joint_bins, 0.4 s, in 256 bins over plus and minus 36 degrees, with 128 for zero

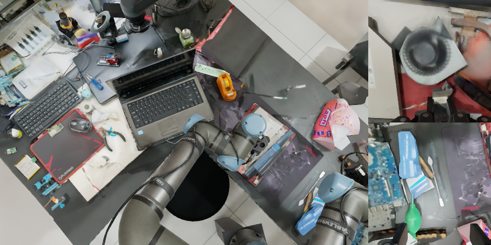R joints -132 -71 -114 -84 89 -154, 170 -619 274, 0 0 -100, 93 37 0, 76. L joints -136 -134 -74 -61 92 97, 429 -343 29, 0 0 -100, -60 80 0, 17. Camera 277 -89 1241, 21 -5 -98, -21 -98 0

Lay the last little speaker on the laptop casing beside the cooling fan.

128 128 128 128 128 128 219 128 128 127 129 128 128 1
